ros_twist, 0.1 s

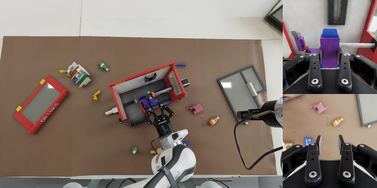R 457 -361 339, -1 0 -100, 7 -100 0, 36. L 513 -59 123, 90 34 -26, 36 -93 1, 36. Camera 451 20 890, 14 -2 -99, 0 -100 2

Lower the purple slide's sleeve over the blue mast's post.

right_twist: {linear: {x: 0.000, y: 0.000, z: 0.000}, angular: {x: 0.00, y: 0.00, z: 0.00}}
right_gripper: {position: 0.036}
left_twist: {linear: {x: 0.000, y: 0.001, z: -0.040}, angular: {x: 0.00, y: 0.00, z: 0.00}}
left_gripper: {position: 0.000}
